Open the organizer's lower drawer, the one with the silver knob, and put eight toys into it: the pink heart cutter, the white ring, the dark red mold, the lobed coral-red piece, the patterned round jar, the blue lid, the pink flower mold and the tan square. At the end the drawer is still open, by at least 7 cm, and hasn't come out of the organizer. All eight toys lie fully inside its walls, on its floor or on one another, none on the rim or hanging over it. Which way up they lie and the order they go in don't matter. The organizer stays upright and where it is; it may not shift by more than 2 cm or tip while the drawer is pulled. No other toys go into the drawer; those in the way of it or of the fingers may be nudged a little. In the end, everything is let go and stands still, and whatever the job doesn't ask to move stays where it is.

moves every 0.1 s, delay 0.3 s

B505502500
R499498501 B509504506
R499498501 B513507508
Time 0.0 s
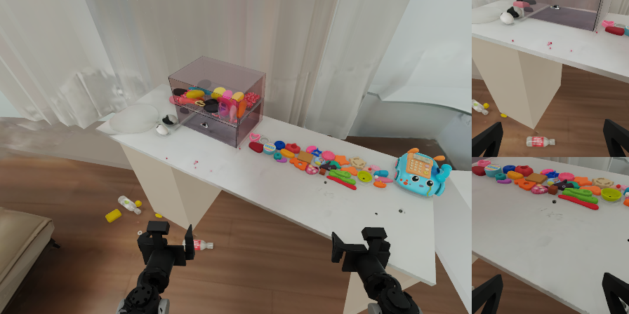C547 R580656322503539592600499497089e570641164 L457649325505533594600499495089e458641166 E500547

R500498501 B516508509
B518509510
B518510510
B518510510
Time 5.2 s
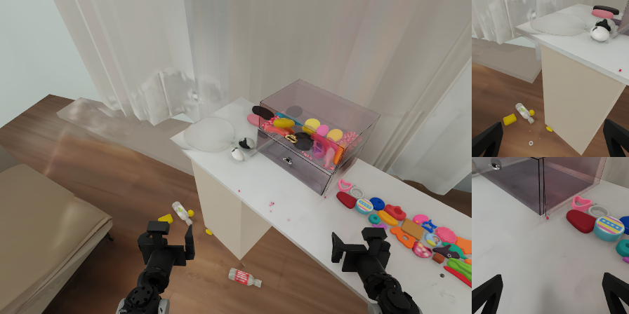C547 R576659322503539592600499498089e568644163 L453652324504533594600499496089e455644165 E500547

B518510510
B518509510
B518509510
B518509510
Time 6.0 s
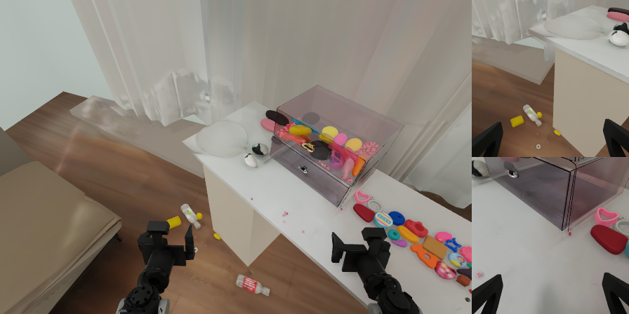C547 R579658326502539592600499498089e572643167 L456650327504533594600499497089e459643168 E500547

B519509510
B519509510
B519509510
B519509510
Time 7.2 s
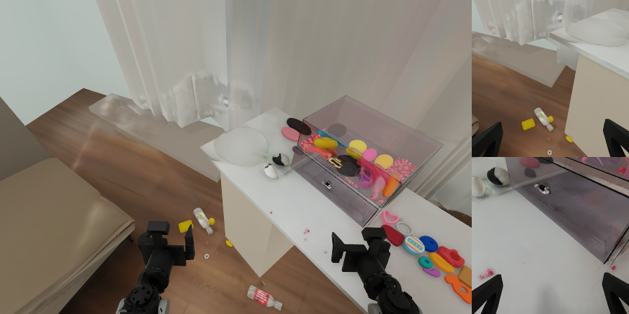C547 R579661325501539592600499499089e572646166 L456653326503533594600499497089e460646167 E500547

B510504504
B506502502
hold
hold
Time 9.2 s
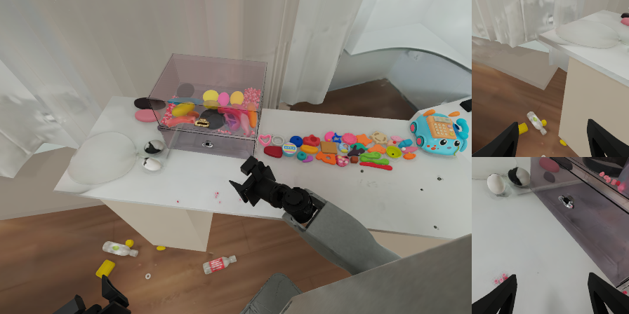C555 R503649340435542564563481576064e617637232 L419649269445532577581497559060e522641147 E455555

R510486490507489487500 L520503525501508501500
R510487491508488487500 L519502525501509501500
R509488491508488487500 L518501525502509502500
R510490492507488487500 L518502525502508502500
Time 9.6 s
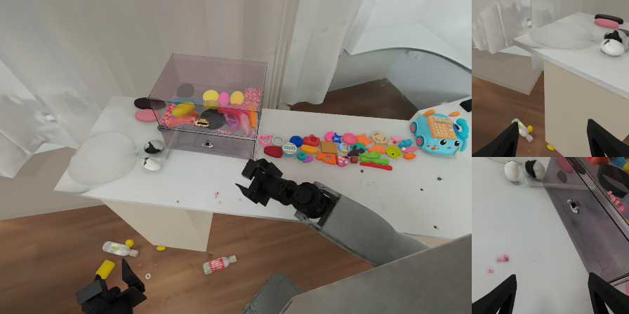C555 R505643336433548557545465582064e631631244 L428650279454530584587497549060e519642147 E455555

R510489493507487488500 L520503525501509501500
R511491495508487488500 L519502525501509501500
R511493494508487488500 L517501525502508502500
R511495494508487488500e522472531 L518502526502508502500
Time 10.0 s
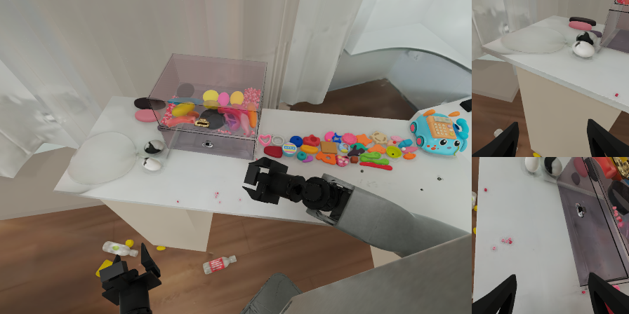C555 R509639332432554550524451584064e643623258 L437651289465527590593496537060e516643149 E455555

R511495495508487489500e520472528 L520503526502509501500
R511496496507487490500 L519502525502509501500
R512497495507486489500 L518502525502508502500
R513498497508486489500 L519502526502508502500
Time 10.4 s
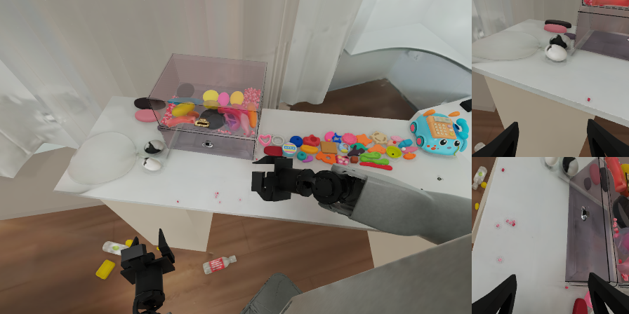C555 R513636331433559545500440580064e652612272 L446652299476524594597496525060e512645153 E455555

R514499497508486489500e515470518 L519502526501509501500
R515501496507486489500e513474511 L518501527501509501500
R514500497506487491500 L516501528502508502500
R516502497506486490500 L516501529503509502500
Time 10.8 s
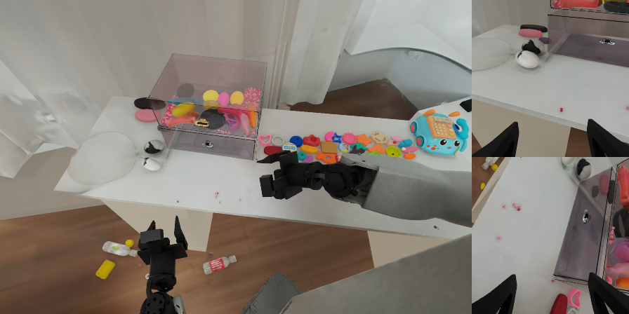C555 R518634331434565539476433570064e659599282 L454653309488522597599497513060e507647158 E455555

R517501499507485490500e510484495 L515502529502509501500
R518502498507485490500e508494485 L513501531502508501500
R517501500506488492500 L513500532502506501500
R518503500505487492500 L513500533502505501500
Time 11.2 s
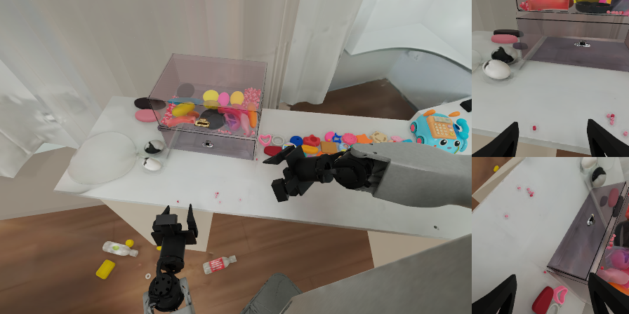C555 R524633331436570532453432556064e664590285 L462655320500520598600499500060e502649165 E455555

R517502502506485492500e503504482 L513500533502505500500
R517502504506486492500e500512478 L511501533502504500500
R516500507506488493500 L510500533502504500500
R513500507506488493500 L509500532501504500500
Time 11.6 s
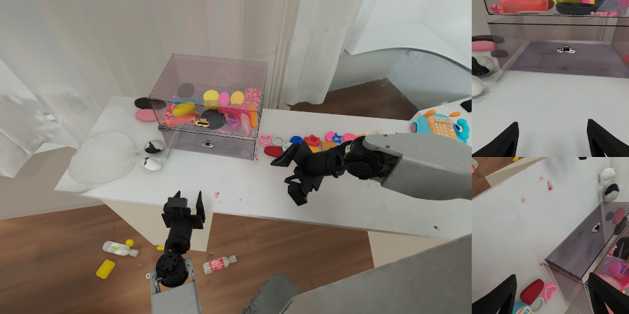C555 R530632331438574525435433537064e666587281 L467656332508518598600499492060e498650175 E455555

R511500506506488493500e497509491 L507499529501504500500
R509502503504491495500e494517486 L504498523501503501500
R506498506504493498500 L504499518
R505499507504492497500 L504500515501502500500e489499512
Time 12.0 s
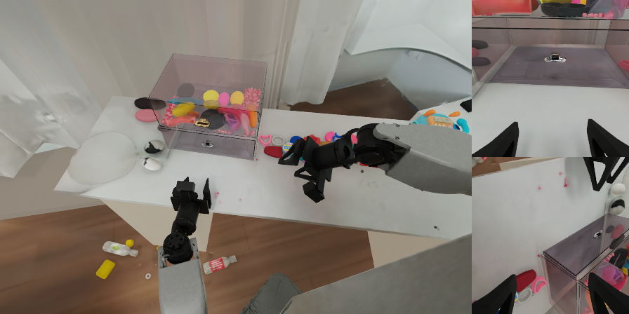C555 R536632333442579520423439518064e666590276 L471657343513516598599499487060e496650185 E455555

R505500506504492496500e492516495 L505500513e488499509
R504501504503493496500e488525488 L501499511
R502498505503495499500 L497500508501501501500
R503498506503495498500 L499502507
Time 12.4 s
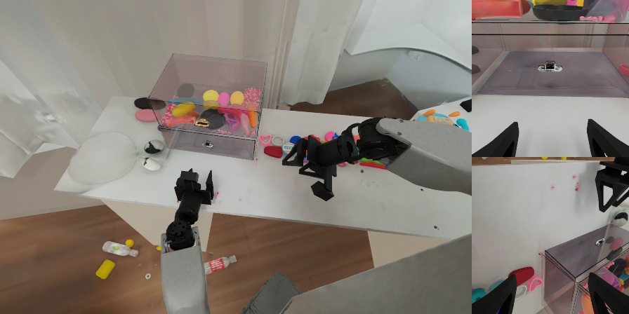C555 R538632335444581518418443506064e665593274 L475657350517515597599499483060e494650191 E455555

R505500506503493496500e491516495 L501501508
R504500505503492496500e487523491 L501500508
R501498506503496500500 L502499507501501499500e490499504
R500499503 L502497504e490499502
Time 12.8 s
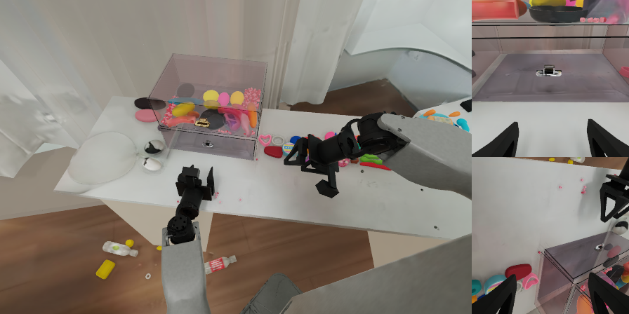C555 R540632336447583515416447496064e662599271 L473658352517515597599500483060e491650194 E455555

Re496507496 L500497502
Re496507497 L495501499
L497501499
L498501499
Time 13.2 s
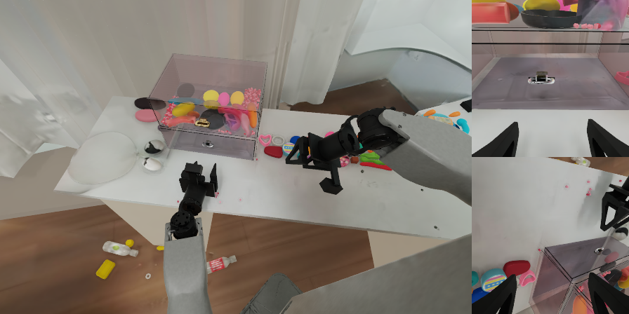C555 R540632337446583515416447491064e659604269 L475657355519514597598498481060e490649195 E455555

L498501499
hold
hold
hold
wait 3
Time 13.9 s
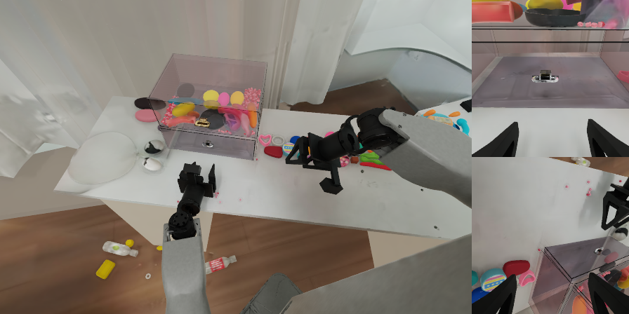C555 R540632337446583515416447492064e659604269 L475657354518514597598499482060e489649196 E455555

R501500504501496498500 L499502513
R502500508503492496500 L497504526
R502500512504490496500e495504514 L498502536
R501499512505489496500e494504514 L502494539
R500499514505490497500 L504492531e488493527
R502501513504490496500 L506494522e487494518
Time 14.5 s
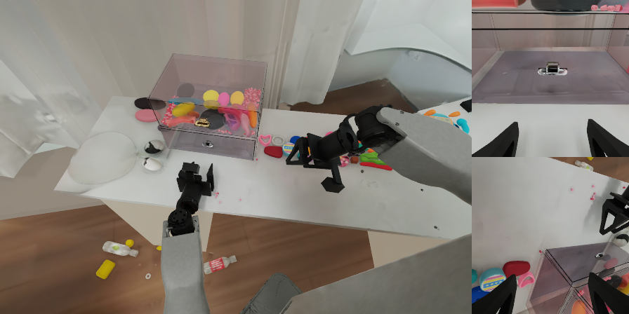C555 R541633339449585512415451481064e659604272 L472662360518516597598499482060e488648201 E455555

R502501515504489496500 L504497516
R501500516504489496500 L498501513
R502500518504489496500e505479528 L501500511
R501500518504489497500e507475529 L505497509e490497506
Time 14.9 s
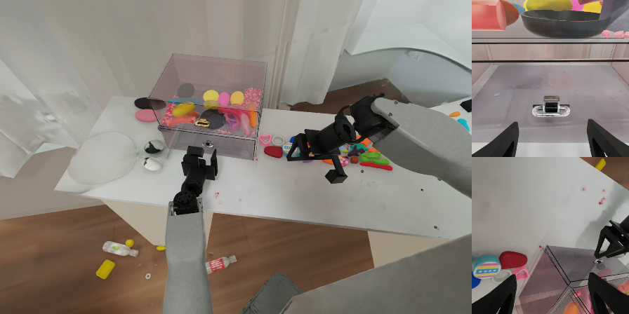C555 R542634344452587510416457467064e658602279 L474658371518514597598500481060e485646210 E455555

R504503517504489495500 L504495506500500500460e487498502
R504505516504489495500 L502496503500501501460
R504504516503489496500e509456533 L494500500500499501460
R506506516503488494500 L497501499500500500461
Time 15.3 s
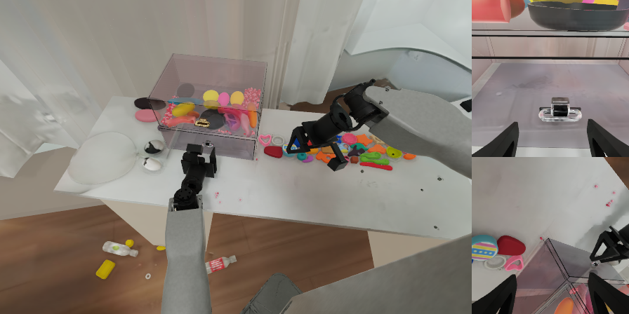C555 R543633352455589509421464451064e660594290 L477659374519514597598499481047e483645213 E455555

R505506516503488494500 L499501499500500500460
R504508513503488495500 L498501499500500500460e489493498
R504509512503488495500 L498501499e489483499
R505506512502489495500 L496499499
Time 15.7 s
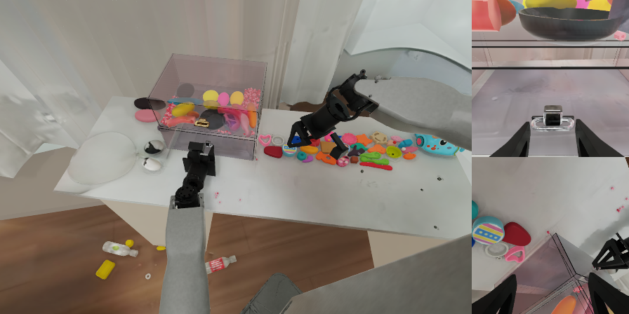C555 R544634359457590506428470438064e661580301 L476659374518514597598499482040e481644213 E455555

R504501513502489495500 L496498495
R502497514503489496500 L496498490
R500497513503489497500 L494498478
R501500511503489497500 L493501468
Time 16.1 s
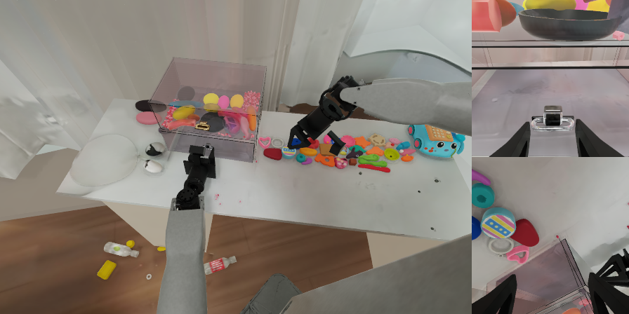C556 R548642357462592504437477426064e661570302 L477661367519513597598500481040e479643205 E455555

R503504510502489496500 L492501463e491503462
R502504509502489496500 L492501464e491503463
R501503509503489496500 L491501464
R500504507503488497500 L492501464
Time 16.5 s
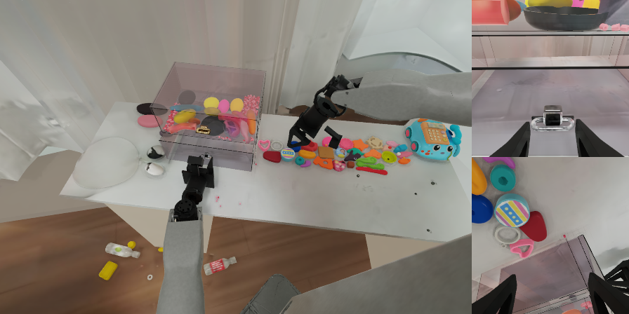C555 R545649369465594502449483415064e655569316 L473668363519514597598500481040e477648203 E455555

R500506505502488497500 L491502464
R500506506502489497500 L491502464
R500506505502489497500e493497509 L492502464
R500508505502489497500e493498509 L491502463
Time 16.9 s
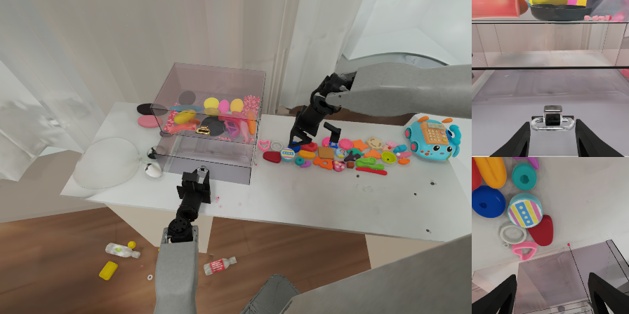C555 R546652372470595501463489408064e653567321 L470669350519514597598500481040e474650190 E455555

R497506507503488498500 L492502469
R496504510504488498500 L493502475
R496505507503488498500 L495500483
R500510503502488497500e490491513 L496501487
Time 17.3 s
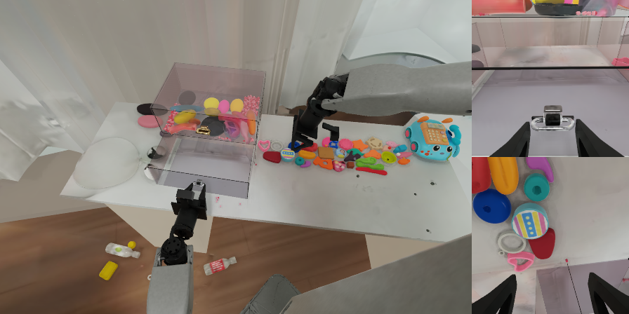C555 R548657373475597499478493403064e650564325 L468669337519514597598500481040e473650178 E455555

R502512502501488496500e489491512 L496500492499499500523
R499511502501487497500 L497500496499499500523
R495507509504485498500e481476522 L497499499500499500521
R495506510504485497500
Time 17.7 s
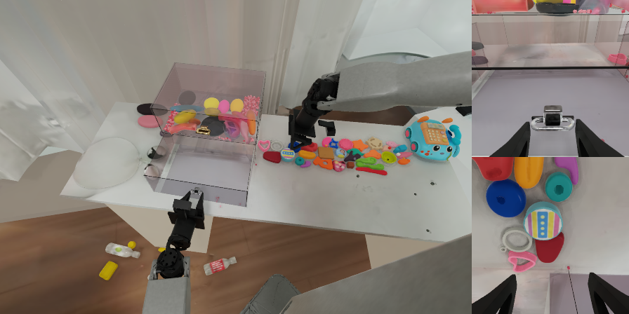C555 R548662374480598497492496400064e645560331 L467669332519514597598500481041e472649172 E455555

R499522501501490497500e466461531 L499498487
R506536493499496497500e458459534 L497496474
R501523499e462465529 L494492470497500500500
R494510507e466471523 L493491476494500500500
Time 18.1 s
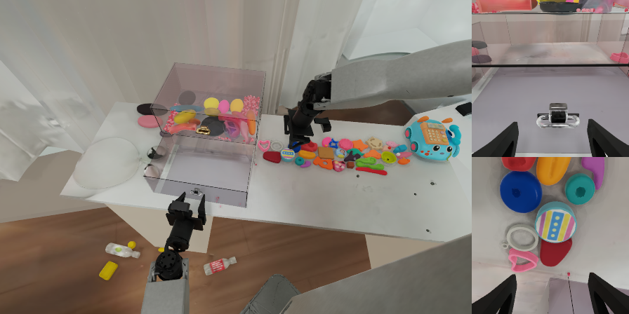C555 R547666377482598498509500400064e638553338 L466669331518514597598500482061e472649169 E455555

R496506505e471477518 L495486484495501500500
R498504501 L495485489497500500500
R500504498 L497489491498500500500e500498492
R502506496e482486509 L499493492498500500500
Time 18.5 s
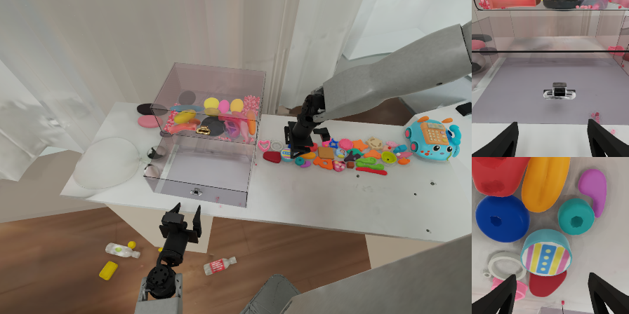C555 R547673377482598499509501400064e628543346 L463665321517519597598500483061e470647161 E455555

R501504497e479482511 L501497494
R499498500 L501496495498501500500
R491493504 L500496495
R495496502e490490504 L499494495498500500500
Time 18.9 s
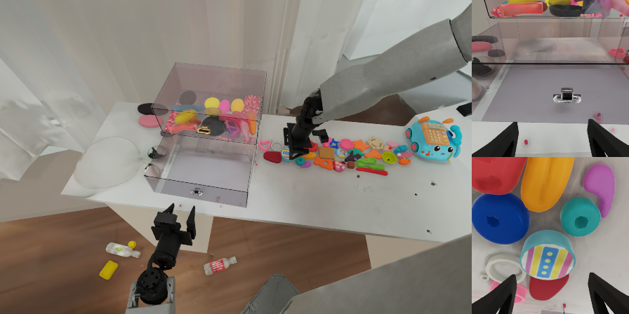C555 R551677375484599497508498400064e623540348 L461662319517521596599500483061e469647159 E455555

R498499499e489490505 L498494494497500500500
L500495495
R496497501 L501497497
R498498500
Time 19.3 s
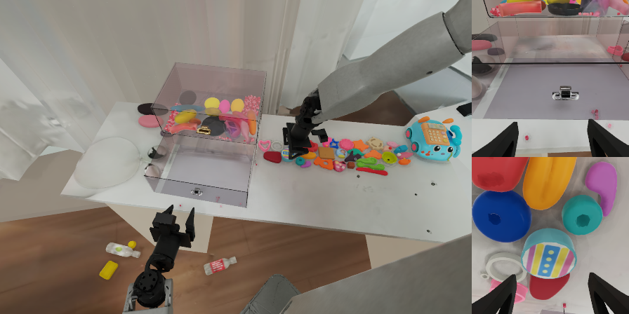C555 R549676376483599498509500400064e619537350 L460660317517524596598500482061e468646157 E455555

R499498499 L502499499
R498498499
R498498499
R499498499
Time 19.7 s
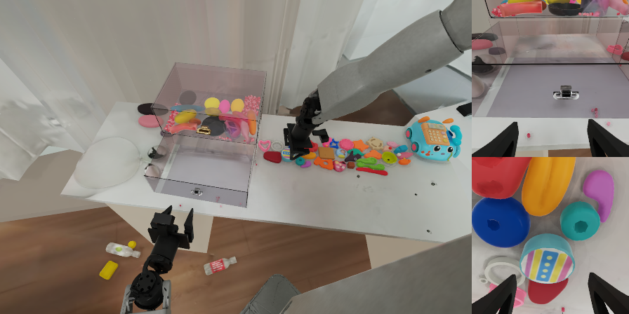C555 R548676377483599498509500400064e618535351 L460659316517524596598500482061e467646157 E455555

R498498499
R497498499
R498499499
hold
R499499499
R499499499
R499499498
R500499498
hold
hold
R499498500
R499498499
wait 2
R498505502
R497511503
R500516501
R503517498e483503507
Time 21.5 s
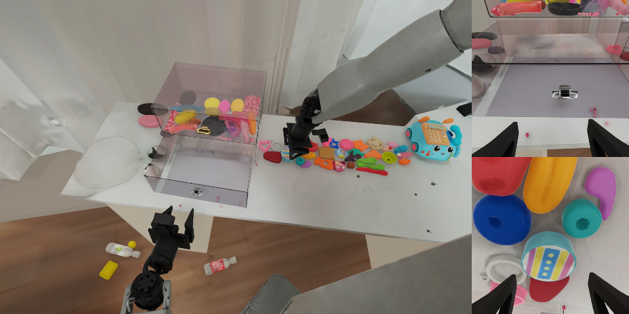C555 R547676377482598498509500400064e617536351 L460660316517524595598500482061e467646157 E455555

R502517498e484504506
R500517500 L498503501
R497512502 L499504501
R500511501 L498503501
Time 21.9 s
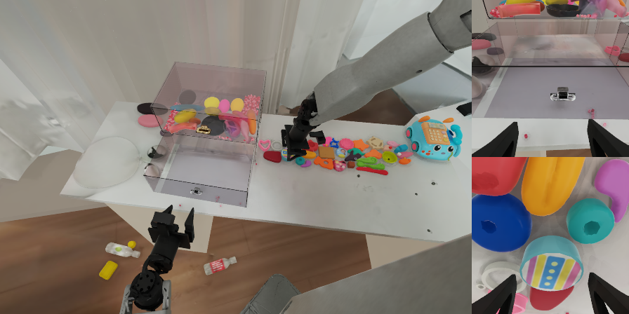C555 R548680377483599498509499400064e613536353 L461658316518525595598499482061e467647156 E455555

R501505501500499498494e499506500 L499502501
R496501502500499500494e508509498
R503504499499501500488 L498500501
R505504499500501499488 L498499501
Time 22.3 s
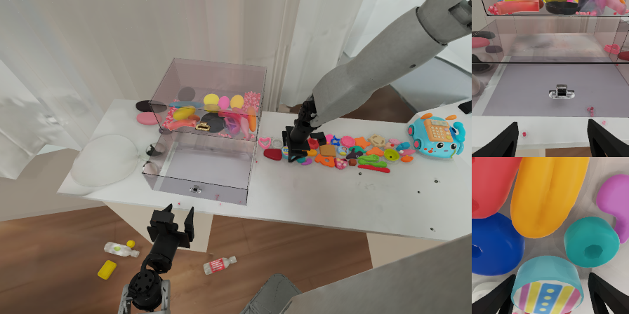C556 R548677371482598499509500400063e610530348 L463653310518525595598499481061e468643150 E455555

R500501501501499499488e506506498 L498499501
R500501500500499499488e512510497
R502503498499501500494
R506505497499501499494
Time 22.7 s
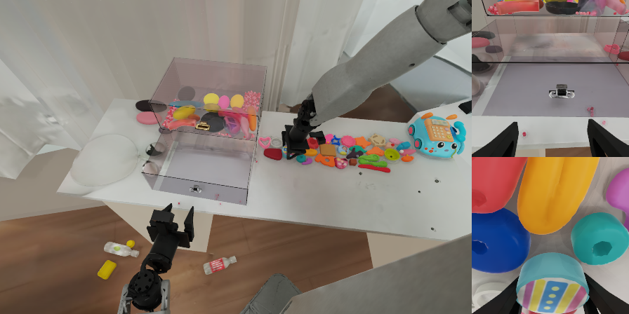C556 R549676372483599499509501400049e610530348 L463652310518525595598499481061e468643150 E455555

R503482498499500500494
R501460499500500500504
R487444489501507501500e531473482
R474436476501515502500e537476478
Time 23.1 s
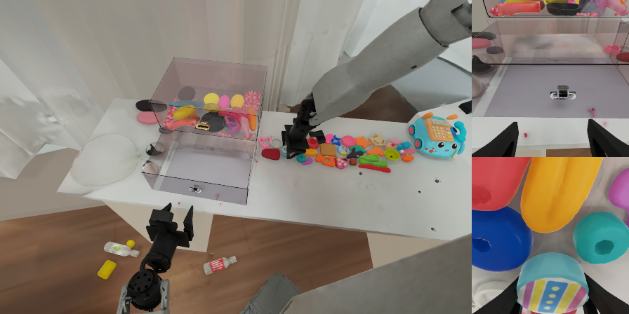C556 R550676371483599499508500400049e613529347 L463652310518525595598499482061e468643150 E455555

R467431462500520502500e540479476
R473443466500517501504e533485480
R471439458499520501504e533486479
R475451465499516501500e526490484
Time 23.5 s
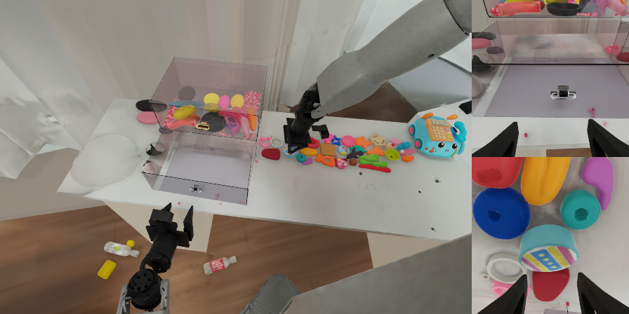C556 R547664369483599501500501400042e618524343 L463652310518525595598499482061e468643150 E455555

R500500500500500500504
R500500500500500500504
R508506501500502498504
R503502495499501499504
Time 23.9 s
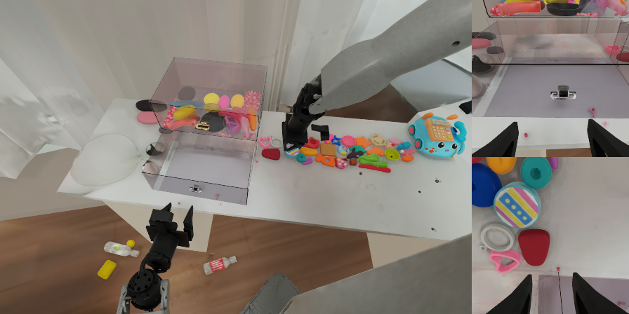C556 R541652361482598502489500401034e623521340 L463652310518525595598499481061e468643150 E455555

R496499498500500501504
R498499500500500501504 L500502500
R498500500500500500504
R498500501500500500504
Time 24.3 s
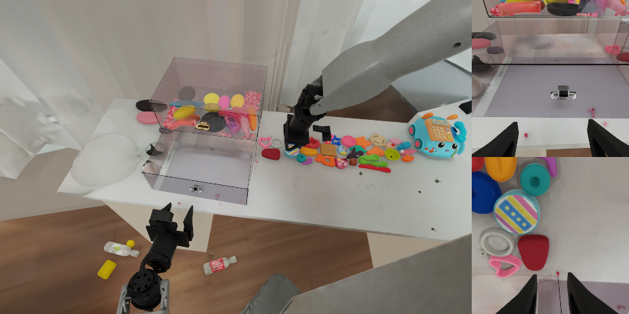C556 R545655362485599503487501401025e624521340 L463652310518525595598499482061e468643150 E455555

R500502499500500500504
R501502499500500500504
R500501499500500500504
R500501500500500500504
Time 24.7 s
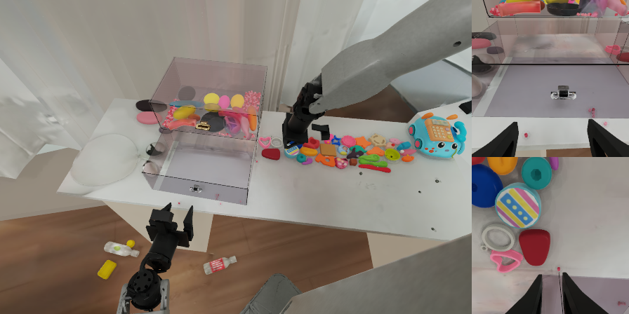C556 R544654363484599503487501401016e624521340 L463652310518525595598499482061e468643150 E455555

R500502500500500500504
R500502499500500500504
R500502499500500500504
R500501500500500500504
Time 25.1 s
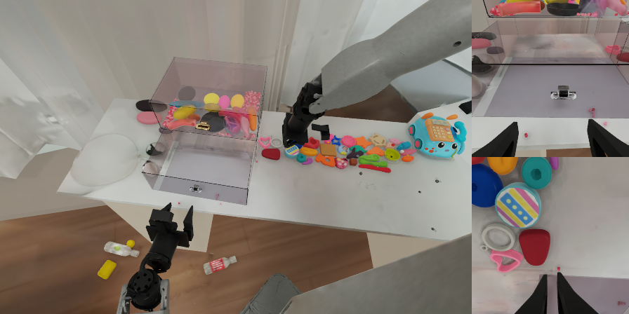C556 R544654363484599503487501401007e624521340 L463652310518525595598499482061e468643150 E455555

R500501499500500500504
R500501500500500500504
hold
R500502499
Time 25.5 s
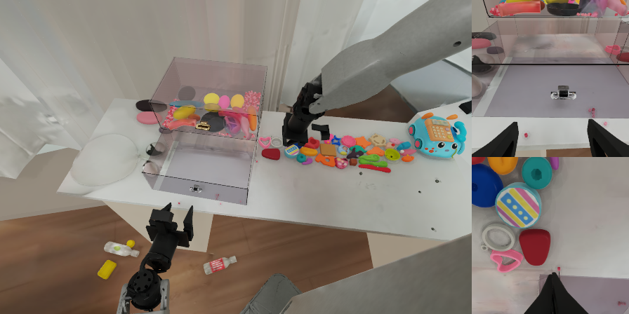C556 R544654363484599503487501401000e624520340 L463652310518525595598499482061e468643150 E455555

R508504507499492500540
R515505515499483501540
R519505521501483500540
R513502521502486500533
R509502514500488500521
R510504510500489500509
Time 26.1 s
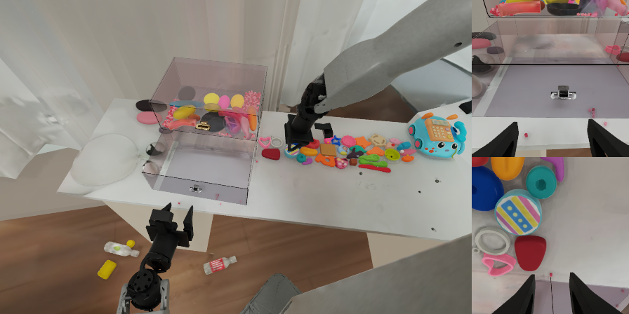C556 R549656366483598499505499400043e622518340 L463652310518525595598499482061e468643150 E455555

R508513505500495500500
R504518501
R503519498
R504517497
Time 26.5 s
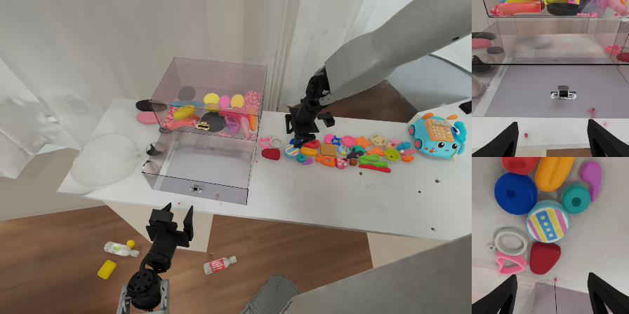C556 R551656370482598497519500402063e619516341 L463652310518525595598499482061e468643150 E455555

R503515498
R501512499
R502511500
R502510500
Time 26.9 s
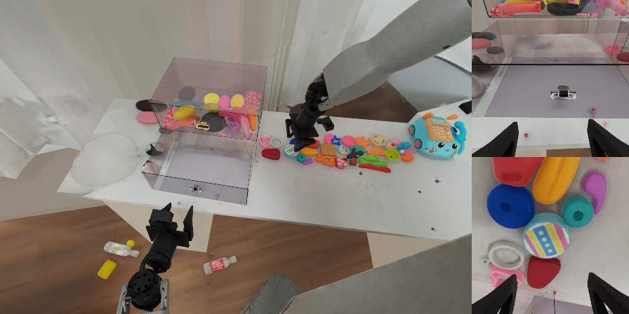C556 R551662370482598496518499402063e618520343 L463652310518525595598499482061e468643150 E455555

R502510500
R501509499
R501506499
R501504499
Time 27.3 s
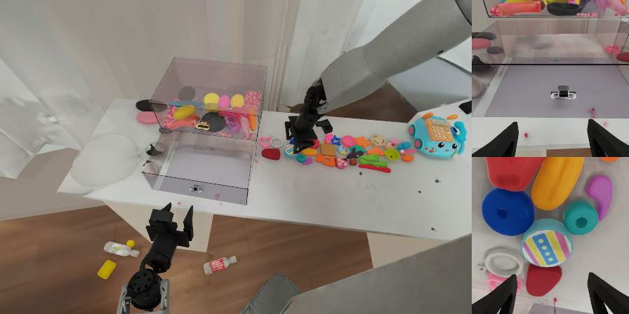C556 R551665370482598496518499402063e617522343 L463652310518525595598499482061e468643150 E455555

R501502500
R500502500
hold
R500502500
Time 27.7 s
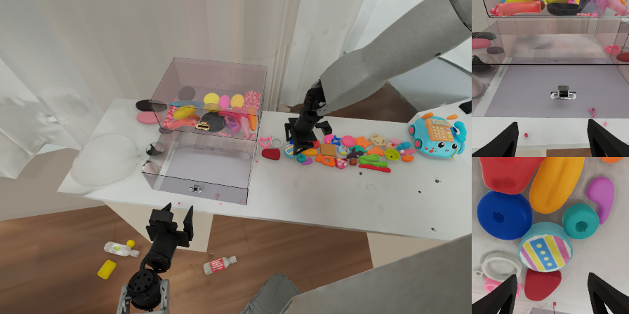C556 R552666370482598496519499402063e617524344 L463652310518525595598499482061e468643150 E455555

R500502500
R500502500
R501502500
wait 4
R501508504500500499500
R502515508
R504520504
R505521498
R504517496
R504514496
R501511499
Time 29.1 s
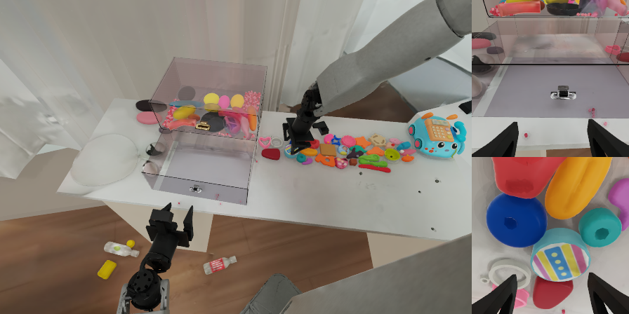C556 R552671373482598497518500402063e615527345 L463652310518525595598499482061e468643150 E455555

R500510501
R501509499
R502508498e490501504
R500505499500499499494e491499503
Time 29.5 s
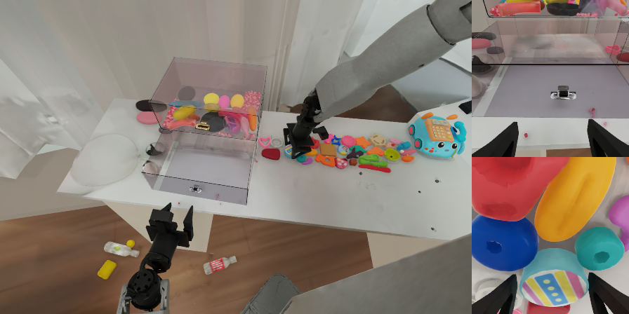C556 R552676372483598496518499402063e613530347 L463652310518525595598499482061e468643150 E455555

R499503500501499500494
R501503498500500500488
R501502498499500500488
R500502498500500500488
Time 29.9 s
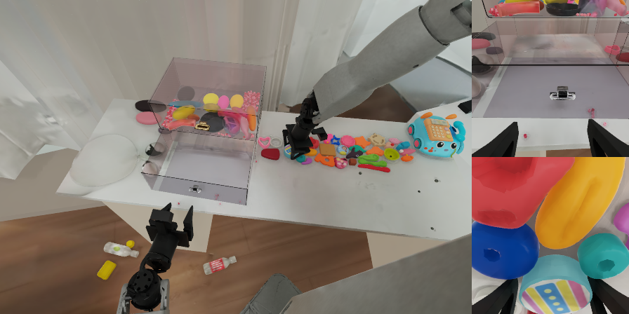C556 R552677372483599497519500402057e611530347 L463652310518525595598499482061e468643150 E455555

R500502498500500500488
R501502498499500499494
R501502499500500499494
R500481499500500500494
